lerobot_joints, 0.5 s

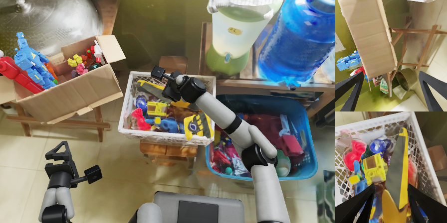R joints -71 -5 -40 -75 12 71 -52, 542 162 556, 22 49 -84, 95 -32 6, 53. L joints 41 47 127 -137 19 -4 -91, 226 439 685, 85 25 -47, -49 2 -87, 89. Camera 79 67 1388, 40 9 -91, 9 -99 -6
{"right_j1.pos": -71.2, "right_j2.pos": -4.8, "right_j3.pos": -39.6, "right_j4.pos": -74.9, "right_j5.pos": 12.0, "right_j6.pos": 71.4, "right_j7.pos": -52.5, "right_grip.pos": 59, "left_j1.pos": 41.1, "left_j2.pos": 47.1, "left_j3.pos": 127.3, "left_j4.pos": -136.7, "left_j5.pos": 18.7, "left_j6.pos": -3.8, "left_j7.pos": -90.6, "left_grip.pos": 99}

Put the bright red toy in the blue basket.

{"right_j1.pos": -62.2, "right_j2.pos": -15.8, "right_j3.pos": -34.6, "right_j4.pos": -75.7, "right_j5.pos": 13.4, "right_j6.pos": 82.9, "right_j7.pos": -38.7, "right_grip.pos": 74, "left_j1.pos": 41.1, "left_j2.pos": 47.1, "left_j3.pos": 127.3, "left_j4.pos": -136.7, "left_j5.pos": 18.7, "left_j6.pos": -3.8, "left_j7.pos": -90.6, "left_grip.pos": 99}
